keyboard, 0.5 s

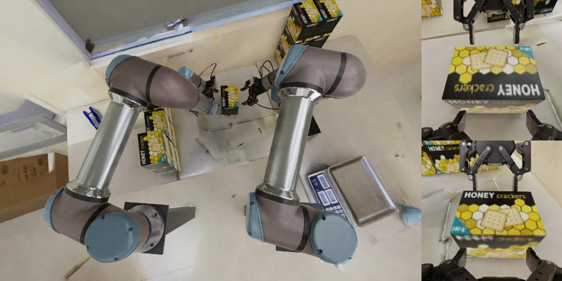R 141 1075 593, -64 77 -2, -4 0 100, 88. L -5 1078 587, 52 85 3, 2 2 -100, 88. Camera 1175, -4 96 29, 100 4 0

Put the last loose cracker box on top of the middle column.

R> a9 f17 w1 L> d7 f17 w2
